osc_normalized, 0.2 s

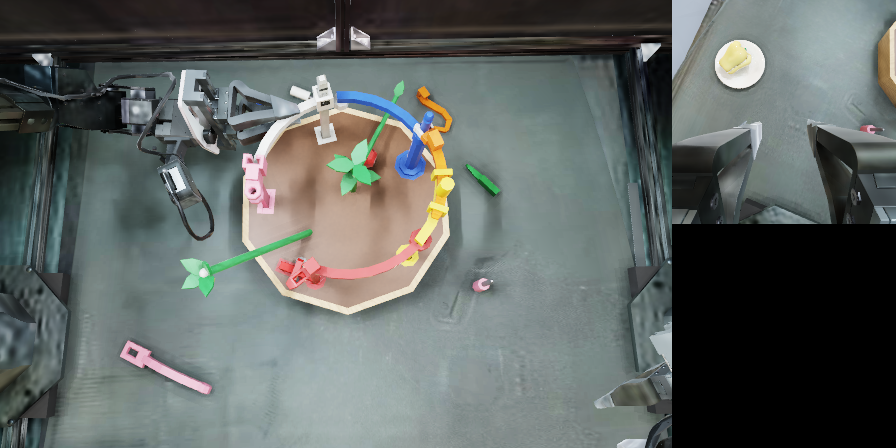R -76 -245 217, -19 47 -86, 92 38 0, 34. L 259 63 154, -9 -100 1, -1 1 100, 9. Camera 2 5 718, 22 1 -98, -1 -100 -1

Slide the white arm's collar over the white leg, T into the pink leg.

[0.000, 0.000, 0.000, 0.000, 0.000, 0.000, -0.10, 0.001, 0.003, 0.017, -0.012, -0.003, 0.006, 1.00]
